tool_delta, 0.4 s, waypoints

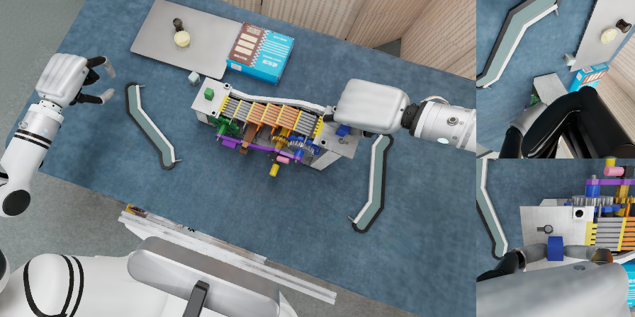R 222 531 201, 0 100 0, -92 0 40, 17, tips 3 100 118, -8 118 144, -14 81 85, -30 80 74, -46 82 66. L -285 564 321, 68 69 24, 14 -45 88, 25, tips 8 97 121, 27 120 144, 22 86 74, 40 82 70, 57 84 62. Camera 751, 1 97 25, 100 -1 0

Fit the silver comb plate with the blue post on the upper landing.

R500500505500500500483t500500500l500500500 L500500500500500500505t500500500i500499500l500500500
